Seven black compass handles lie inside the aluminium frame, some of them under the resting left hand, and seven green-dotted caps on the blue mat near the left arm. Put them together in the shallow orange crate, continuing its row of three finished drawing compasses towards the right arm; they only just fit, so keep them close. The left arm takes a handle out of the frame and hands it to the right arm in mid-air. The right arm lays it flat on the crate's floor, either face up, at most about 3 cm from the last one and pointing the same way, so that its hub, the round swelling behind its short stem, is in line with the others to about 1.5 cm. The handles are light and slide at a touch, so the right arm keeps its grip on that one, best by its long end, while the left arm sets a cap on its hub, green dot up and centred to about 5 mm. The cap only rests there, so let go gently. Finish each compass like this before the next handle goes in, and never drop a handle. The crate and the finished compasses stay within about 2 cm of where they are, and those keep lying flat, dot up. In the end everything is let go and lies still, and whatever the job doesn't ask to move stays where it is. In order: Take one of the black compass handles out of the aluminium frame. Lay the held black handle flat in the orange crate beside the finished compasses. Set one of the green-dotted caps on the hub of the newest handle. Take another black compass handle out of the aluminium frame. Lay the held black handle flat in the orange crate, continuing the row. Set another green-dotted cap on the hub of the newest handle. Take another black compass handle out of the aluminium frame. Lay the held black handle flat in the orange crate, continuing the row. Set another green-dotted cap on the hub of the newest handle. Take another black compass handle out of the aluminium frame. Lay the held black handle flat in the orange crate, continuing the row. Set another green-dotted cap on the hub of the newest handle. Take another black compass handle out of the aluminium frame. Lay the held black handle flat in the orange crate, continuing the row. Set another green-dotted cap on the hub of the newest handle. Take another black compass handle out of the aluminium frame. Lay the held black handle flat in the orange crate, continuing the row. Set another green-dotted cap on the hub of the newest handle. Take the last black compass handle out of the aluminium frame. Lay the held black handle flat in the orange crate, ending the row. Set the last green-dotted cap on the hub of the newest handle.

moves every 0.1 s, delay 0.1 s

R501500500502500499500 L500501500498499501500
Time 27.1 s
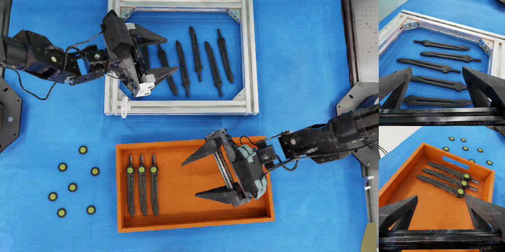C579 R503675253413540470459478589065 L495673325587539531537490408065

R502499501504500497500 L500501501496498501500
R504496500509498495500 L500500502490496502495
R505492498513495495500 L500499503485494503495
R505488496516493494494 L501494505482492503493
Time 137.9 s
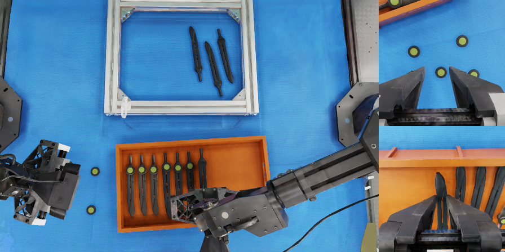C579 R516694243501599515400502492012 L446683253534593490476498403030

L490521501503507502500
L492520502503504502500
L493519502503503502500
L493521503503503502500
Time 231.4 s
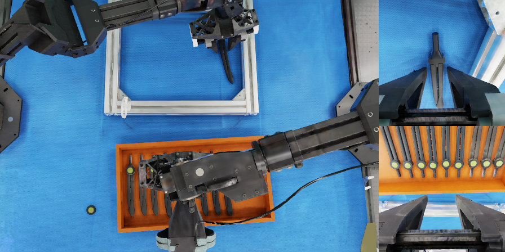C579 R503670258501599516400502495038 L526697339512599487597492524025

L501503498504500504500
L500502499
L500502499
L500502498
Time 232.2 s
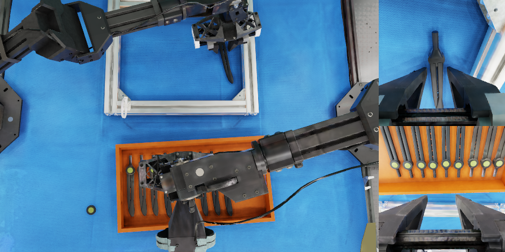C579 R503670258501599516400502495038 L526697339507599492597495524025

L500501499499500500475
L500501500499500500488
L500502500500500501489
L499502500500500501489
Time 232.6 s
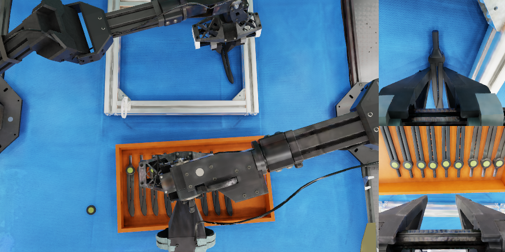C579 R503670258501599516400502495038 L526697338507599491597495523012

L499501500500500500489
hold
hold
hold
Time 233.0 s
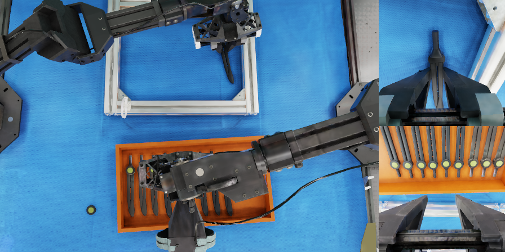C579 R503670258501599516400502495038 L526697338507599492597495523012

hold
L499502499
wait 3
L498493500
L497486499
L493473497
L490460495
L489461488500503498490
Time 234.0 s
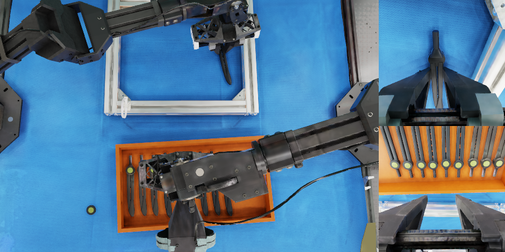C579 R503670258501599516400502495038 L524696337505599491597498523012

L489465482501506497490
L488475472501508497490
L488480466501510497490
L487479463501508497490
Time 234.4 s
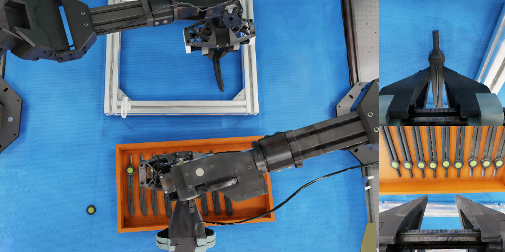C579 R503670258501599516400502495038 L519690328504599490599498516012

L486477464501506497490
L491478478500503497490
L491477479
L488475476
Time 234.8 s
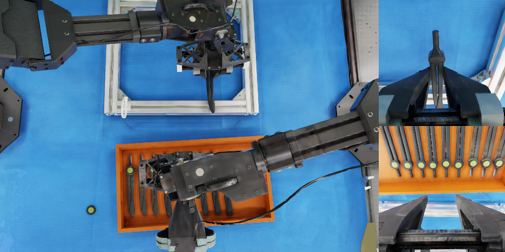C579 R503670258501599516400502495038 L515687317503599490600498510012

L491477482
L491476476
L489476472
L491477480
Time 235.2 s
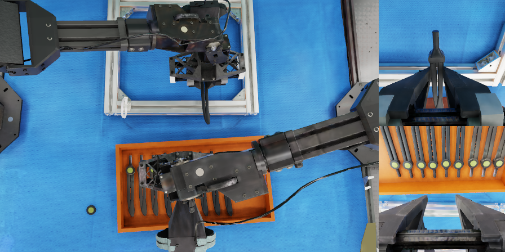C579 R503670258501599516400502495038 L512682308504599490599497511012

L490477477
L488478474
L490480480
L490482476
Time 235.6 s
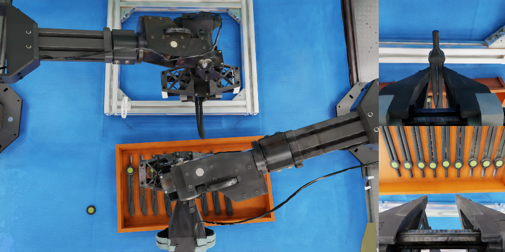C579 R503670258501599516400502495038 L509678300504599490599497510012

L487485473
L484486467
L484489463
L485491465
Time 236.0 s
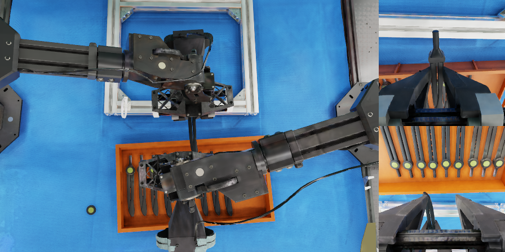C579 R503670258501599516400502495038 L504676287505599490599496510012

L486492471
L489493480
R500501500 L492493486
R500502499 L493494490
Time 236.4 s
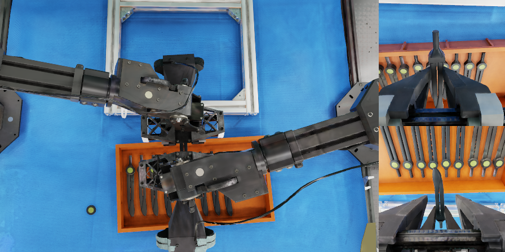C579 R503670258501599516400502495038 L500675277505599490599496510012

R500507500 L496493496
R500511500 L498494500
R501513501 L499494503
R502512501 L499493503
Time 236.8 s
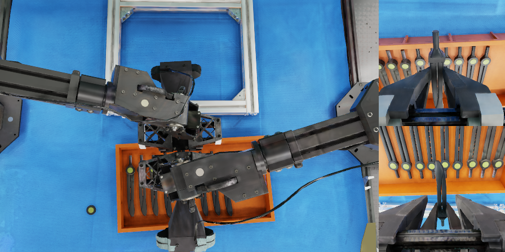C579 R503672258500599515400501495038 L500675275505599490599496510012

R501512501 L498493503
R501513501 L499494502
R502515501 L500498503
R502515501 L500499502
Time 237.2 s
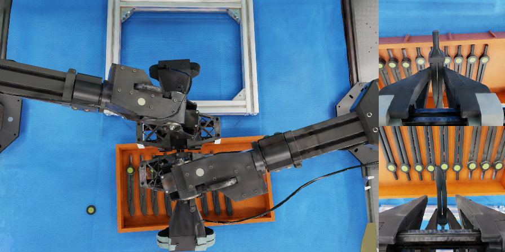C579 R503673258500599515400501495038 L499674276506599490599495510012

R502514501
R502512501
R502511501
R502510501
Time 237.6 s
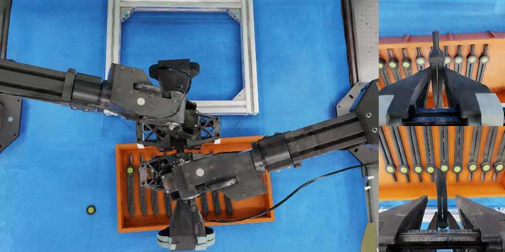C579 R503674258499599515400500495038 L499674276506599490599495510012

R502510500
R502509501
R502507501
R501504500
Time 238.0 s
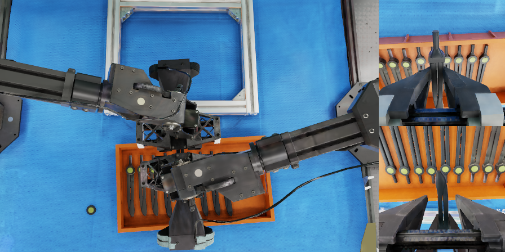C579 R503676258501599515400502495038 L499674276506599490599495510012

hold
hold
hold
hold
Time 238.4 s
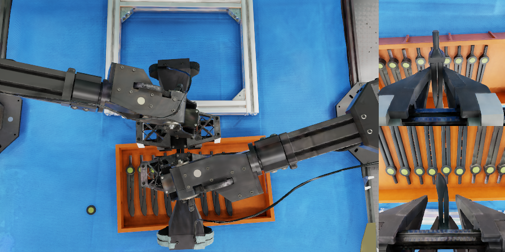C579 R503677258501599516400502495038 L499674276506599490599495510012

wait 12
R500500500500499500462
R500500500500499500462
R500500501500499500477
R501500500500500499489
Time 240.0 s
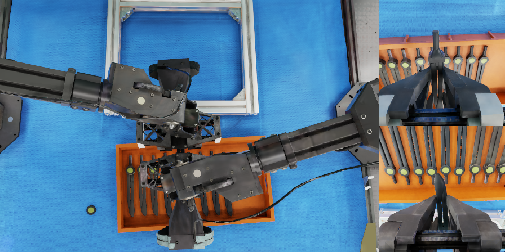C579 R503677258501599516400502495012 L500674276506599490599495510012

R500500500500500500490
R500500500500500500490
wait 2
L500499500500500501520
L500498500500500501520
R500504500 L500495500500500500515
R500508500 L502491500
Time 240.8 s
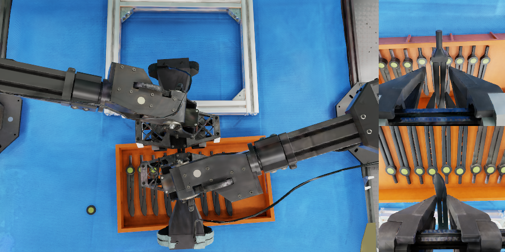C579 R503677258502599516400502495012 L499673276505599490599496510030

R500514500 L501490500
R500519500 L499489500
R500515500 L494492499
R500509500 L489496499
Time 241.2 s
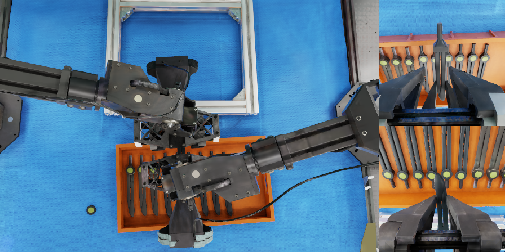C579 R504682258502599516400503495012 L498670276506599490599495510030

R504504498 L484499497501503500500
R508502496 L483501496502505500500
R519500490499499500490 L482502492503512500500
R528496484 L482502489504518501500
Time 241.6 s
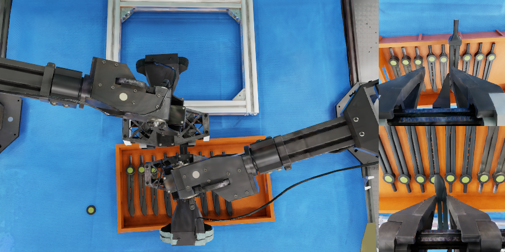C579 R507685258504599516400505496012 L492670276505599491600495505030

R533491479498498503490 L482501486505522500500
R535491478499498503490 L481502485505523500500
R537493478499498502490 L482503484506523500500
R537494480 L482502484506522499500
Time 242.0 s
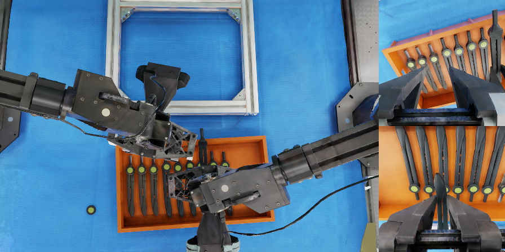C579 R519684252503599516400504494012 L487669272503600496597496478030

R537497481 L482503483505523499500
R537498481499498502490 L482503484505523499500
R533505483 L482503485505523498500
R528510485 L482504484505523498500
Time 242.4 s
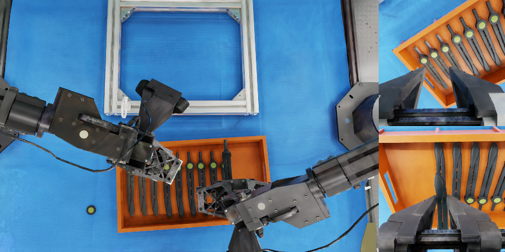C579 R530685246502599516400504493012 L482669268504600500589496455030

R518515490 L482503484505523497500
R510517493 L482504485506523497500
R504516497 L482504484505523497500
R502516499 L482504484505523497500
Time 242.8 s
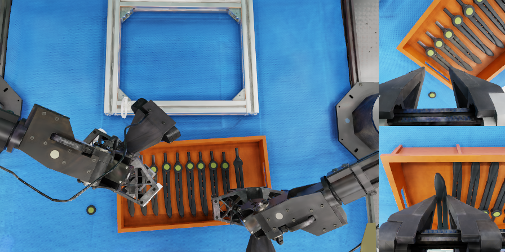C579 R536690243501599515400502492012 L476669262510599505571496429030

R502513499 L482504485504523497500
R502510499 L482504485504523497500
R502506499 L482505485504523496500
R502505499 L483505484504524496500
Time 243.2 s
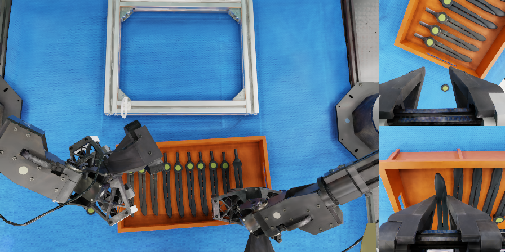C579 R536692243501599515400502492012 L471668258515599505552497414030

R502503500 L483505484503524495500
R503503499 L482505484503523496500
R502503499 L482508484502523496500
R501503499 L482513484502524496500
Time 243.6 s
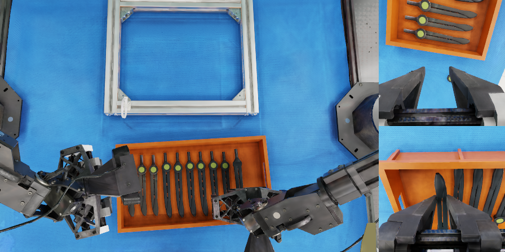C579 R537693243501599515400502492012 L465668251523597503522498402030

R501502499 L483522484502523495500
L482529483502523495500
L482534483501524495500
L483534484501523495500
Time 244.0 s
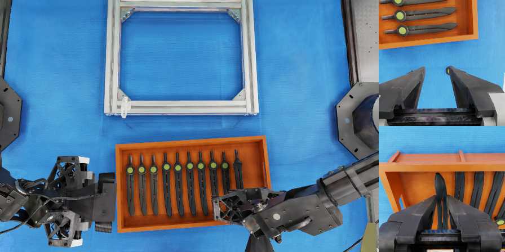C579 R537693243501599515400502492012 L460675246529596497494498400030

L488526490501516497500
L489525491501513499500
L490527494501511499500
L490528493502511500500
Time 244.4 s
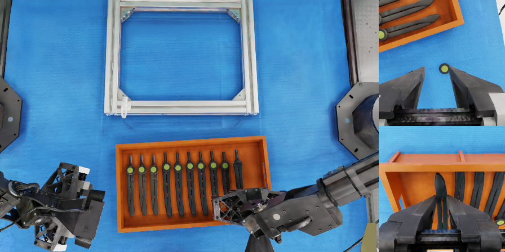C579 R537693243501599515400502492012 L457680242533594491479498402030

L491523494502509500500
L493521497502506501500
L494520498501504501500
L495520499501502502500
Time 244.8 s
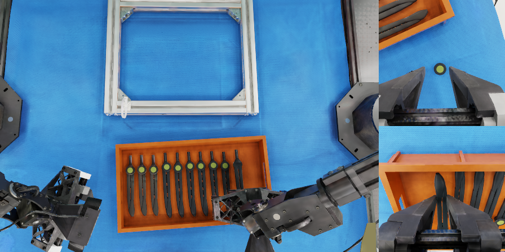C579 R537693243501599515400502492012 L456686240534593488470499405030

L495520500502502502500
L495519500502501502500
L495517500502501502500
L495515500502502502500
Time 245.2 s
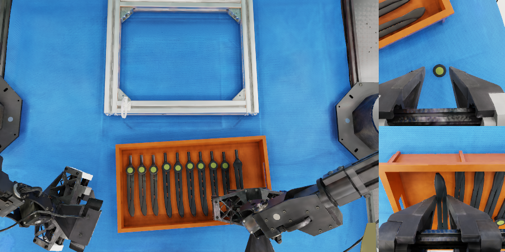C579 R537693243501599515400502492012 L456689240534593488469499405030

L494515500502501502500
L495513501
L494512500
L495511501501501503500
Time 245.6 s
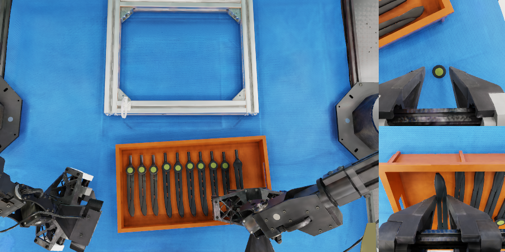C579 R537693243501599515400502492012 L456689240535593488469499405030

L495511501501501503500
L495511501
L496510501
L497508501
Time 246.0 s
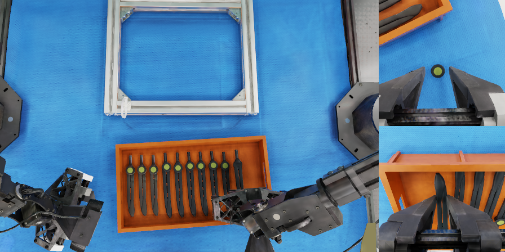C579 R537693243501599515400502492012 L455691240533594488469499405030

L498504501
L498503501
hold
hold
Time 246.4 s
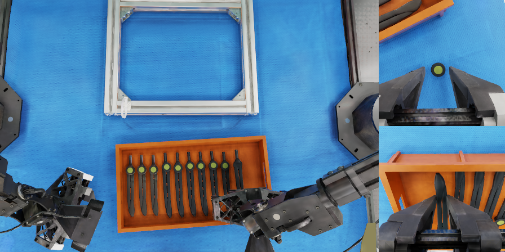C579 R537693243501599515400502492012 L454692240532594489469499405030

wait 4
R501502501499500500504 L500505500
R501503500 L500509499
R501506500 L500509499
R502508500 L500507499
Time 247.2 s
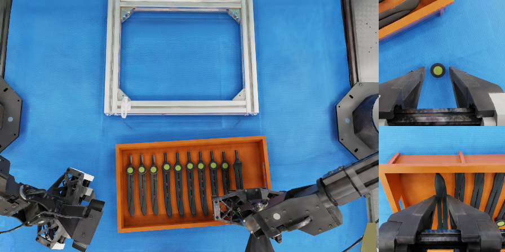C579 R537694242500599514400501492012 L454695240532594489468499405030

R502509501 L500504500
R501509500 L500502500
R502508501 L500501499
R501507501
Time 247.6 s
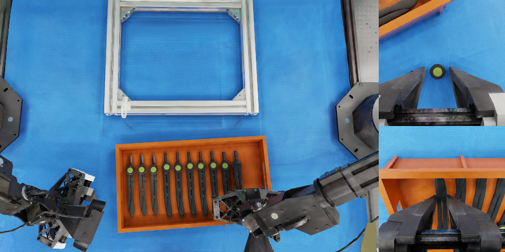C579 R537697242500599514400502492012 L454696240532594488468499405030

R501506501 L500502500
R501505501
R501504501 L500501499
R501502501
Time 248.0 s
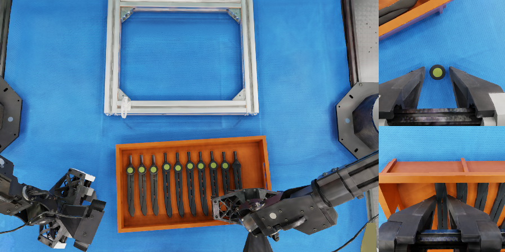C579 R537698242500599514400502492012 L454696240532594488468499405030

R501502501 L500502500
hold
R501501501 L499502500500500500494
L499502501501500500494
